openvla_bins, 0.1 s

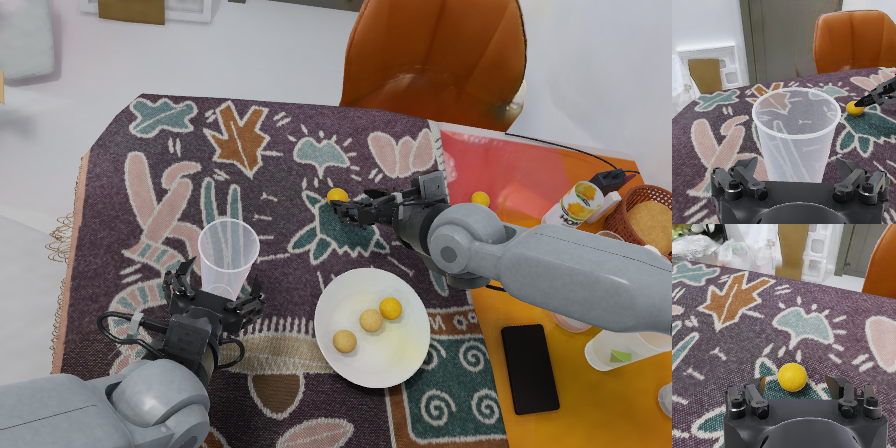R 24 -45 1022, -49 -21 85, 86 -28 42, 70. L -155 64 835, 6 -45 89, 95 30 9, 89. Camera 868, 24 -51 -83

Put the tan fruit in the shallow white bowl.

128 128 128 128 128 128 198 125 136 118 128 128 128 254
